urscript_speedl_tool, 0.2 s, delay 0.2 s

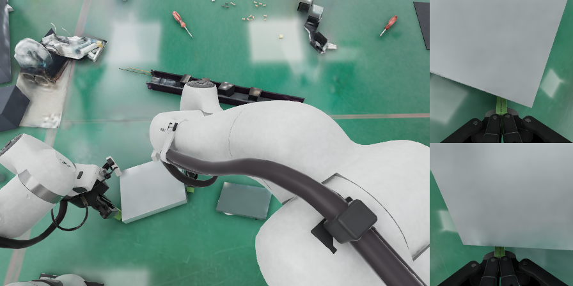R -74 831 246, -12 87 -48, 3 49 87, 0. L -282 832 166, 45 85 -26, 59 -50 -63, 0. Camera 851, 0 90 43, 100 0 0

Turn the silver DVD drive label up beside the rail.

speedl(in_tool([0.013, -0.028, -0.080, 0.00, 0.00, 0.00]), a=5) # right
rq_move(254) # right
speedl(in_tool([0.021, 0.027, -0.080, -0.02, 0.00, 0.01]), a=5) # left
rq_move(255) # left
